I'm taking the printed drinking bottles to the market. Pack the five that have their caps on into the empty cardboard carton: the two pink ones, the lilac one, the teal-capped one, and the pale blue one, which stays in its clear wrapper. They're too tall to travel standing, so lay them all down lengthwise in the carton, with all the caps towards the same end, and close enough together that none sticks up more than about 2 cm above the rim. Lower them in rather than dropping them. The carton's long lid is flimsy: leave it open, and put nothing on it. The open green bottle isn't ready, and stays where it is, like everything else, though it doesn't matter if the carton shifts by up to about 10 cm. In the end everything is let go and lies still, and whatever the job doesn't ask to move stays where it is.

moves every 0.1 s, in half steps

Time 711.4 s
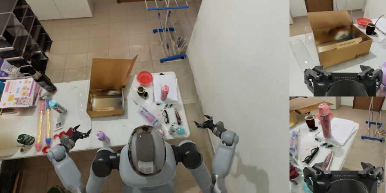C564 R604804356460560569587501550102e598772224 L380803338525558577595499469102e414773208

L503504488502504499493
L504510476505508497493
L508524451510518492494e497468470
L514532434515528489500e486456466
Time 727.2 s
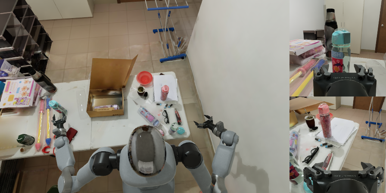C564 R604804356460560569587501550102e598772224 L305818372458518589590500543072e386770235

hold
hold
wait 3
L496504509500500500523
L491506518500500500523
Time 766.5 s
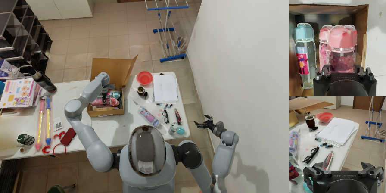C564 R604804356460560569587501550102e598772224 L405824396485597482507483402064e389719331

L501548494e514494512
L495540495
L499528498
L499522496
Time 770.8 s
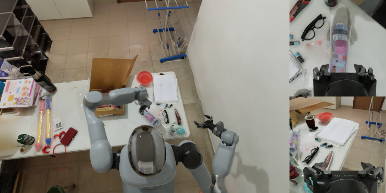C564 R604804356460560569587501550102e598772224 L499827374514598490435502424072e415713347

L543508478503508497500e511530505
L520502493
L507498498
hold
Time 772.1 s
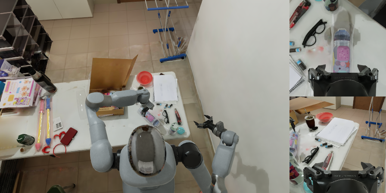C564 R604804356460560569587501550102e598772224 L505829371516598492432505427090e416717347

L511572488498502501505
L512580486e518564500
L508576492e516568496
L513554491
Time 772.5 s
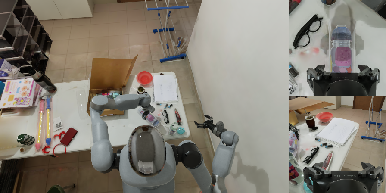C564 R604804356460560569587501550102e598772224 L506844369515598491432504427094e420728347

L512532495
L506514500
L503508497
L500504498
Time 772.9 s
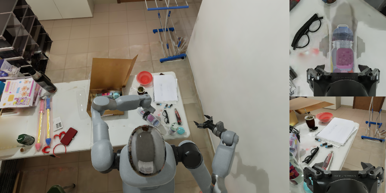C564 R604804356460560569587501550102e598772224 L507847370515598491432504427094e421731347

L501504496
L501504496
L501504496
L501504496
L501504496
L501504496
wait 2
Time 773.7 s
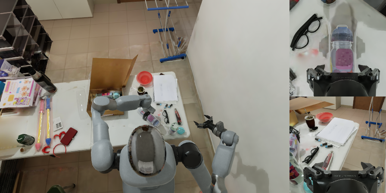C564 R604804356460560569587501550102e598772224 L507847369515598491432504427094e421731347

hold
L500500500500500500460
L500500500500500500460
L500500500500500500460
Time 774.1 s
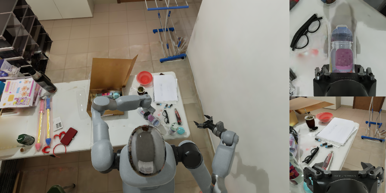C564 R604804356460560569587501550102e598772224 L507847369515598491432504427065e421731347

L500500500500500500460
L500500500500500500460
L500500500500500500460
L500500500500500500460
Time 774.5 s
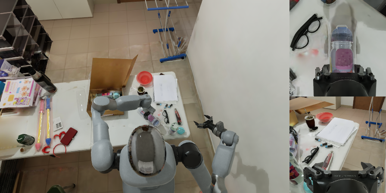C564 R604804356460560569587501550102e598772224 L507847369515598491432504427064e421731347

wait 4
L500492500
L500484500
L486462507501500502490
L469444515503498505490
L446432528504496507490
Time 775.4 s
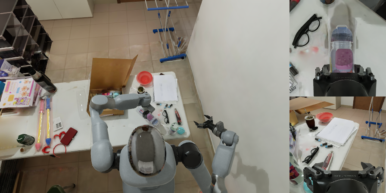C564 R604804356460560569587501550102e598772224 L503840370512599492431503427064e418726347

L433430531506496510490e451464488
L417428537507496512490e445462482
L410430537507496512490
L403430544507494512490
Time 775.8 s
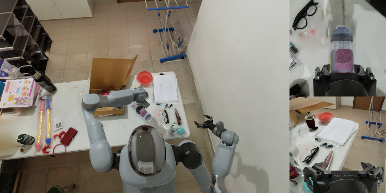C564 R604804356460560569587501550102e598772224 L489829376505600496432500426064e410718345

L397432542507494512490
L392440543506490508490
L392446543504488501490
L390458545500480492490
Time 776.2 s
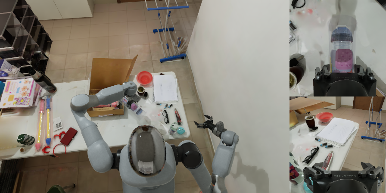C564 R604804356460560569587501550102e598772224 L469817385500600500436499423064e399709339

L389464549499476485490
L386470554498470477490
L385472558498466468490
L380480559498462468490
